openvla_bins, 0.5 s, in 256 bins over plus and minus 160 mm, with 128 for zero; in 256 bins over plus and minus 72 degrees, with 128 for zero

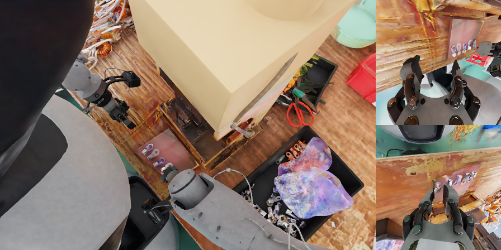R -51 168 905, -25 4 97, -62 -77 -13, 20. L -195 -18 934, 44 50 74, 54 51 -67, 70. Camera 954, 0 -32 -95

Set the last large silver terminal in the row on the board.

145 133 97 130 126 129 99 128 128 128 128 128 128 148
